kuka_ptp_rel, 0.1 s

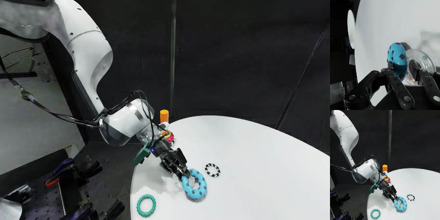R joints 31 45 -42 -127 -79 151 66, 498 -259 44, 12 -84 -54, -12 52 -84, 41. Camera 254 -417 473, 60 64 -48, 72 -69 -1

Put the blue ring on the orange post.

PTP_REL {A1 -0.04, A2 0.12, A3 -0.01, A4 0.05, A5 -0.02, A6 0.06, A7 0.14}
GRIP(40.4)
